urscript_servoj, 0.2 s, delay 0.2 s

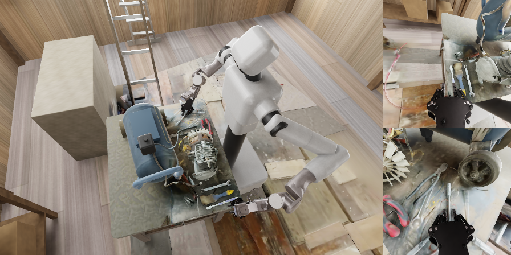R joints -59 46 15 -123 21 18 19, 254 -265 14, 54 40 -74, 59 -80 0, 20. L joints 69 37 -56 -123 -50 42 -36, 250 431 126, 60 -30 -74, -17 -95 25, 24. Camera 515 597 1221, -19 -52 -84, -94 34 0
servoj([-1.0338, 0.8105, 0.2562, -2.1459, 0.3634, 0.3206, 0.3322]) # right
rq_move(182) # right
servoj([1.2004, 0.6449, -0.9845, -2.1423, -0.8747, 0.7402, -0.6208]) # left
rq_move(169) # left

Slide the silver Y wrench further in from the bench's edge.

servoj([-1.0508, 0.8079, 0.2831, -2.1657, 0.3732, 0.3236, 0.3394]) # right
rq_move(179) # right
rq_move(168) # left
